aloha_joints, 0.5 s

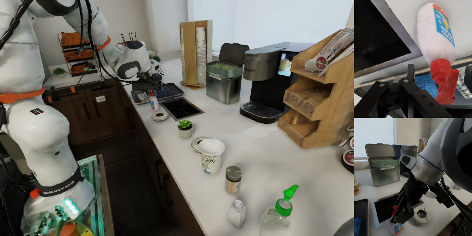R joints 33 11 11 -133 36 171 -52, 468 421 108, 25 43 -87, -86 51 0, 60. Camera 202 -547 484, 34 80 -49, 90 -43 -9
[0.576, 0.190, 0.187, -2.313, 0.627, 2.980, -0.901, 0.68]

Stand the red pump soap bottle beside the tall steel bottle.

[0.567, 0.190, 0.194, -2.312, 0.632, 2.976, -0.912, 0.23]
